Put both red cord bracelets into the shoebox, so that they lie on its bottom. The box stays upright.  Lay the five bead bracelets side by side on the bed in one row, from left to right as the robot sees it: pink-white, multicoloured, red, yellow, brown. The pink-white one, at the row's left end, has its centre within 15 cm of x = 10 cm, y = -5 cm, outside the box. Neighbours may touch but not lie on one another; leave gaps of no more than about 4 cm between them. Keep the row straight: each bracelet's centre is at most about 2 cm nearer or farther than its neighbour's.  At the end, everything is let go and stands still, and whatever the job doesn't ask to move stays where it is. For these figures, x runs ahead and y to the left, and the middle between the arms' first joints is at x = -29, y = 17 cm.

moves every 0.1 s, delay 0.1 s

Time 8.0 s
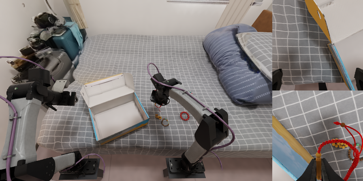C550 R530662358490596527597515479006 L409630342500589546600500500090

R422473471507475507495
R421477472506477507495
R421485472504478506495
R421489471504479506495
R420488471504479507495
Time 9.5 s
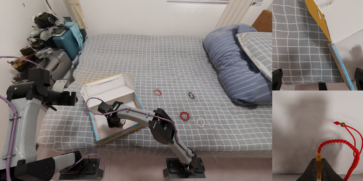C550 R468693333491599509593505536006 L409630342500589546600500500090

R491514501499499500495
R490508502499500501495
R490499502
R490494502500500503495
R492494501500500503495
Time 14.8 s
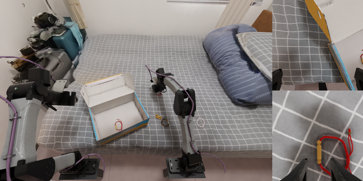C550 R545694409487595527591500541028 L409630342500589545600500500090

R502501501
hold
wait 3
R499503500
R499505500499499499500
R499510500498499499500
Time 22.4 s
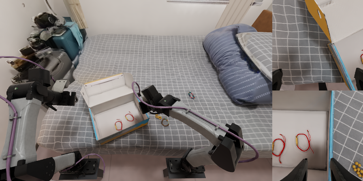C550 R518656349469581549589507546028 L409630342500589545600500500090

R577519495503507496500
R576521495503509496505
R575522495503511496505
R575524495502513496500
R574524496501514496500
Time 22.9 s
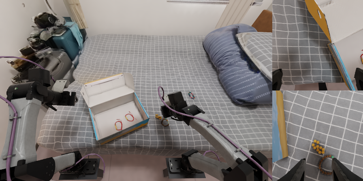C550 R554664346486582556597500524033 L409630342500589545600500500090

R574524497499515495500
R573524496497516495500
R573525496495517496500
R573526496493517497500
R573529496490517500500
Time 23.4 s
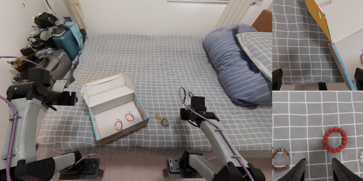C550 R589672344510585551599494491033 L409630342500589545600500500090

R572529496489516501500
R571525499490514503500
R571519504492513503500
R562522504494510504500
R551526502494507506500
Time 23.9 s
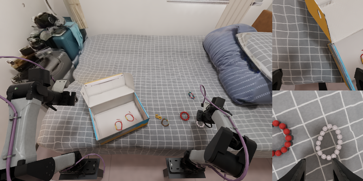C550 R621684341519593530593493463033 L409630342500589545600500500090

R529528499494503507500
R515527500494500507500
R502517501497498505500
R498509502500497504500
R497502503501497503500
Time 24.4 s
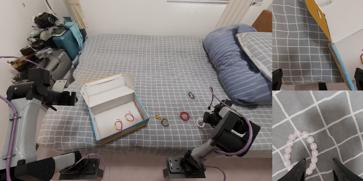C550 R630693339514597521591496458033 L409630342500589545600500500090

R496501503502497502500
R496501502501497502500
R495503501501497503500
R496503501501498503500
R497503500
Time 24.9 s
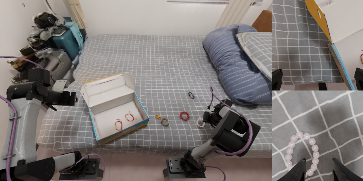C550 R629693340513596523592497460033 L409630342500589545600500500090

R498502499
R499502499
R499501498
R500501498
R500501498
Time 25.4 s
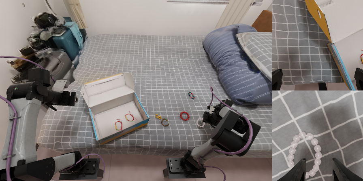C550 R629693340512596524592499460033 L409630342500589545600500500090

R499501498
R499501499
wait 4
R500506500498500501500
R501510501496500502500
R501514502495500503500
R503512504496500502500
R505507504498500501500
R505505504498500500500
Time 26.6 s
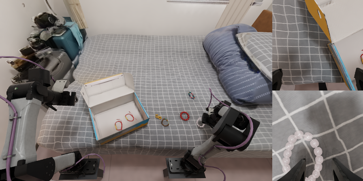C550 R629700339506598518592501460033 L409630342500589545600500500090

R504502504
R504500504
R504498504
R504498503
R504498504
R504498503
R504498503
R504498503
R504498503
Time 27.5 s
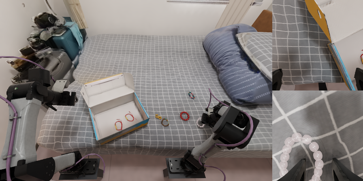C550 R629701340506598517592502460033 L409630342500589545600500500090

R503498502
R502499501
hold
hold
hold
R499499500500500501467
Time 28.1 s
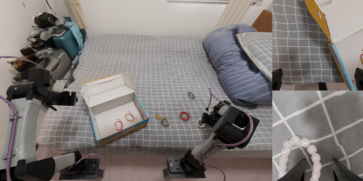C550 R630701340507598517592501460033 L409630342500589545600500500090

R499498500500500501467
R499498500500500501487
R499498499499500501491
R499485499503500497491
R499472499507500494491
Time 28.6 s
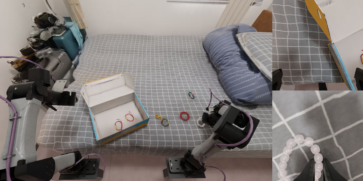C550 R630700341507598518592501460010 L409630342500589545600500500090

R486454505512496491491
R473442511516492490491
R448455521514485495491
R430475527510480502491
R418495528505478508491
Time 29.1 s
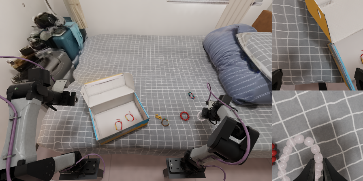C550 R619681349515592536596494474010 L409630342500589545600500500090

R415502527502478512491
R416500527502479512491
R418498529501479513491
R424502530499481512491
R429505529497483511491
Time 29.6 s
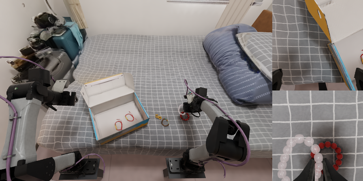C550 R586682362492592538600506507010 L409630342500589545600500500090

R445519518493488510491
R459530508489492509491
R478534498488497507491
R489533495488500505491
R494522495492501504491
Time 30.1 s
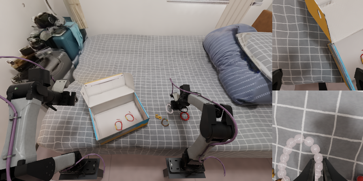C550 R572694366481595523597515518010 L409630342500589545600500500090

R495515497494501503491
R495506499497501503491
R496501500499501503491
R496499501500501503491
R495499500
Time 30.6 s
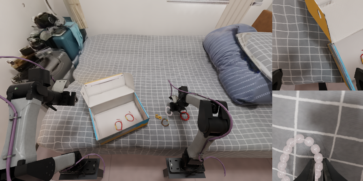C550 R572698365481596519597516517010 L409630342500589545600500500090

R495499500
R496499500
R496499500
R497499500
hold
hold
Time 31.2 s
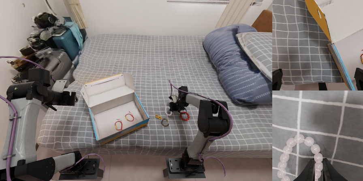C550 R571698365478596519597519516010 L409630342500589545600500500090

hold
hold
hold
R500499500500500500524
R500498500500500500524
R500484501505500499519
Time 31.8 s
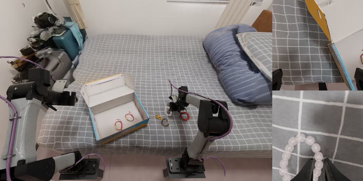C550 R571698365478596519597519516032 L409630342500589545600500500090

R500470501510500499500
R520457497515502495500
R540452491517503491500
R564472484511505486506
R582493479504506482506
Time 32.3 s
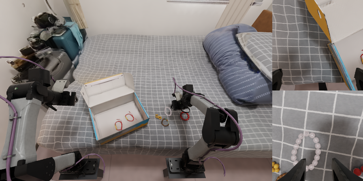C550 R579683365483592536598512515035 L409630342500589545600500500090

R576515476495505483506
R566524475491503485500
R543528479489500490500
R527533481488499494500
R514525486490498496500
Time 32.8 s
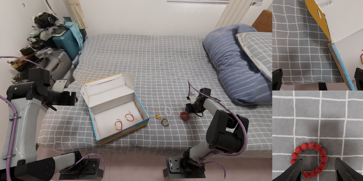C550 R602689358498595530600500507040 L409630342500589545600500500090

R508515490494498497500
R506508492497499497500
R505506493497500497500
R505506493497500497500
R505506493497500498500
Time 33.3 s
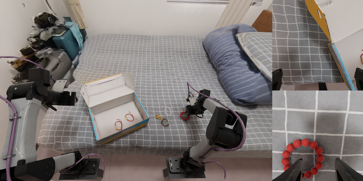C550 R603692357499596527600499508040 L409630342500589545600500500090

R504505493
R503504495
R501503496
R500503498
R499502498
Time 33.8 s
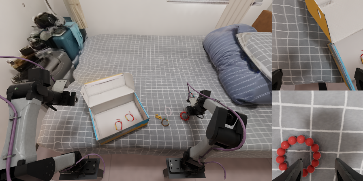C550 R604693356501597526600497508040 L409630342500589545600500500090

hold
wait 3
R500505501499501501500
R499511502497501501500
R499516502496501502500
R500515503496500502500
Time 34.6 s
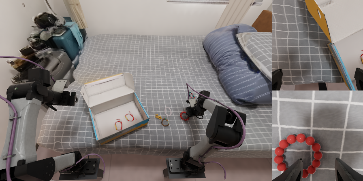C550 R603697355499598521600499509040 L409630342500589545600500500090

R501510505497501501500
R501506507
R502501509500500500500
R502498509
R502497509
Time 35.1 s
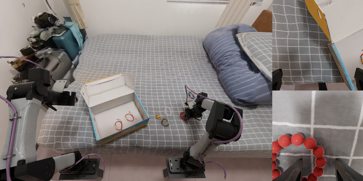C550 R603701354497599516600502509040 L409630342500589545600500500090

R501497507
R501497507
R501497507
R501497507
R501497507
R501497507
R501497505
R501498503
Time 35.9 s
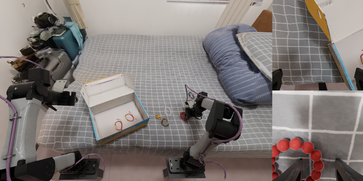C550 R604701355497598517600501509040 L409630342500589545600500500090

R501498502
hold
hold
hold
hold
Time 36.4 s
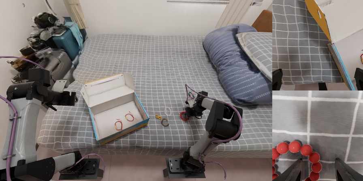C550 R604701356498598518600501508040 L409630342500589545600500500090

hold
R499500499500500500460
R499499499500500500460
R499499499500500500482
R500498499500500500488
R500486499504500499488
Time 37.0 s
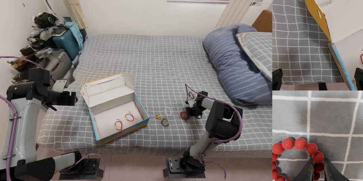C550 R604701356498598518600501508013 L409630342500589545600500500090

R500474499508500497488
R502453506514500493490
R503437511519500491490
R509455525513501491490
R513479536505501492490
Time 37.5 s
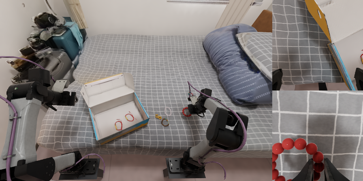C550 R606685359506594533599492507013 L409630342500589545600500500090

R510512530496501495490
R505534514489501498490
R500538498488501500490
R499531496490501500490
R500518499495501500490
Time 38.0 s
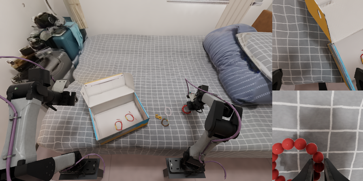C550 R608695365507597522599492507013 L409630342500589545600500500090

R500511501497500500490
R500505503
R500502504
R500500504
R500499505
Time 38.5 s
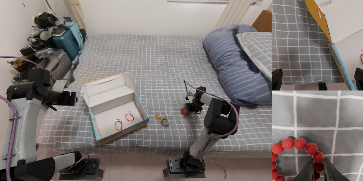C550 R608698364506598519599493507013 L409630342500589545600500500090

R500499505
R500499504
R499500502
hold
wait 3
R500500500500500500524
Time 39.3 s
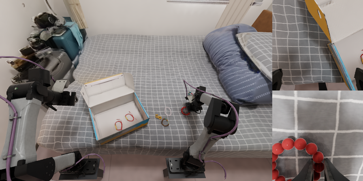C550 R608698365507598519599492507013 L409630342500589545600500500090

R500499500500500500524
R500486500504500499519
R500473500507500497500
R506458514511500497505
R512447527513499498505
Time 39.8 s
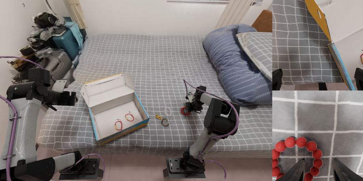C550 R608694366508597523599490507037 L409630342500589545600500500090

R521459548509498502511
R527476561504496505509
R528502563498495509513
R525520554494494511509
R518524540494493510509
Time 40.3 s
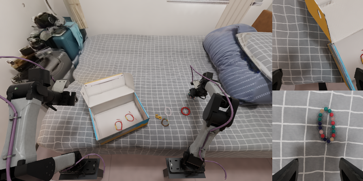C550 R621684395507594534599490508056 L409630342500589545600500500090

R513522532496493509505
R506522516496495507500
R502524506495496506500
R499519496495497505500
R499511494497498504500
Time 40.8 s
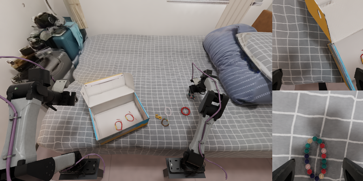C550 R625693405500595531599496512060 L409630342500589545600500500090

R500503495499498503500
R500500496499498503500
R501500496500499503500
R501500496
R501502496
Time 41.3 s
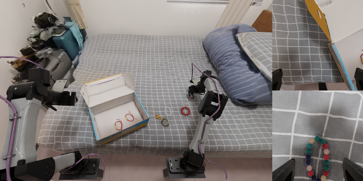C550 R625693405498595531599498513060 L409630342500589545600500500090

R500502496
R498502497
R498502497
R498501498
hold
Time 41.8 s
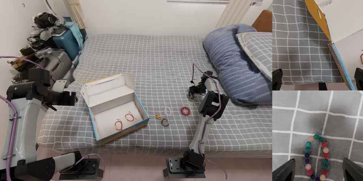C550 R625694404496595531599500513060 L409630342500589545600500500090

R500498500
R500497501
R500497501
R500497501
R500497501
R500497501
R500496501
R500497501
R501497501
R501497501
R501497501
R501496501
R501497501
R501500501
R500503501499500499500
R500509501
R501514500497501500500
R502517500497501500500
R502520499497501501500
R502522499496501501500
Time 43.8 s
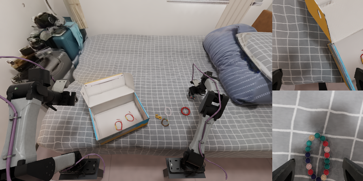C550 R625694404496595530599500513060 L409630342500589545600500500090

R502523499496501501500
R500523499496500501500
R501521498496501501500
R501520498496501501500
R501519498496501501500
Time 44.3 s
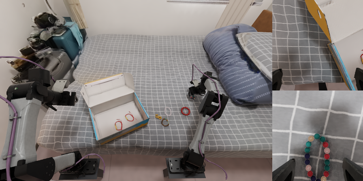C550 R625695404496595530599500513060 L409630342500589545600500500090

R501519499497500501500
R500517498497500501500
R500511498
R500504500
hold
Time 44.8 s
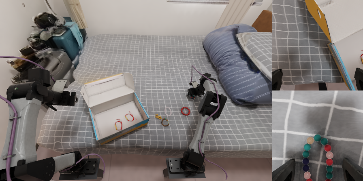C550 R625700404495596527599502513060 L409630342500589545600500500090

hold
R501499500500500499466
R501499500500500499466
R500498500500500499482
R500497500500500500489
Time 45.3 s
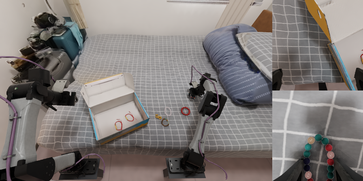C550 R625700404495596527599501513038 L409630342500589545600500500090

R501485500502500499489
R501473500504501498489
R492455493507501497490
R483437486509501496490
R466435472509502496490
R452443468510503496490
R441464460509503497490
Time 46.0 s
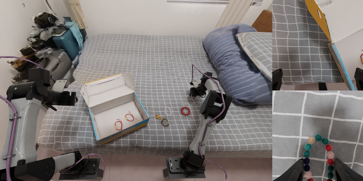C550 R617687394498596529599498512038 L409630342500589545600500500090

R439480458509504498490
R444487459512505498490
R448487462515506497490
R454490468515504498490
R460496474514503499490
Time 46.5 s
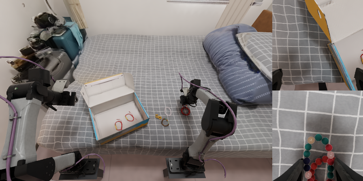C550 R590686372499594533599497511038 L409630342500589545600500500090

R474510482508503500490
R484521486503504500490
R493524494499504500490
R497524497497503500490
R499522498496502500490
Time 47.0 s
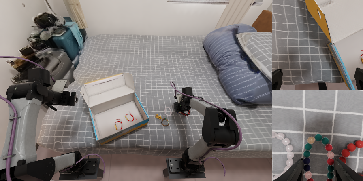C550 R582694366500594533600497509038 L409630342500589545600500500090

R499518497496501500490
R499508498
R499502499
hold
hold
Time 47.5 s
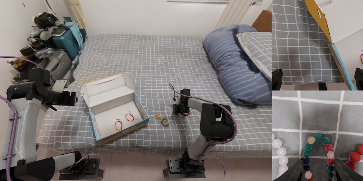C550 R582699365500596529600498509038 L409630342500589545600500500090

hold
hold
hold
hold
hold
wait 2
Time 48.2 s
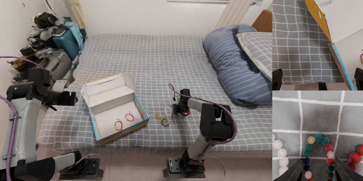C550 R582700365500596529600498508038 L409630342500589545600500500090

R500498500
R500497500
R500498501
hold
hold
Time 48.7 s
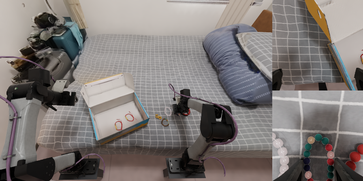C550 R582699365500595530600497508038 L409630342500589545600500500090

hold
R500499500500500500514
R500499500500500500512
R500483500506500499509
R500467501511500499500
